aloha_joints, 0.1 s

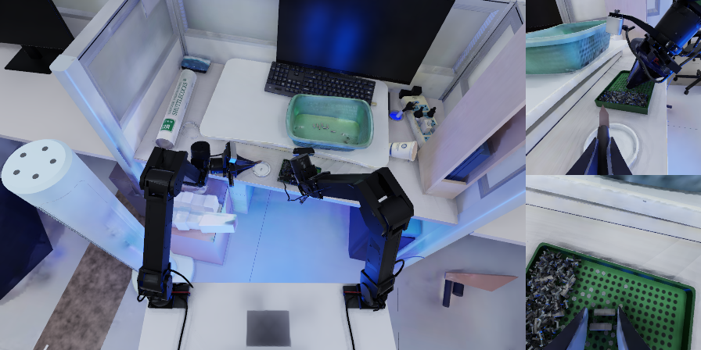R joints 30 109 56 4 20 21, 416 -126 -39, 67 0 -75, 2 -100 2, 25. L joints -9 134 66 52 71 22, 435 56 -8, 14 -99 -10, -99 -13 -7, 11. Camera -134 29 873, 51 -2 -86, 0 -100 2
[-0.153, 2.337, 1.156, 0.912, 1.233, 0.390, 0.12, 0.526, 1.900, 0.975, 0.066, 0.355, 0.366, 0.28]

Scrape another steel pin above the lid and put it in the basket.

[-0.153, 2.337, 1.156, 0.912, 1.233, 0.390, 0.00, 0.524, 1.907, 0.985, 0.062, 0.358, 0.371, 0.29]
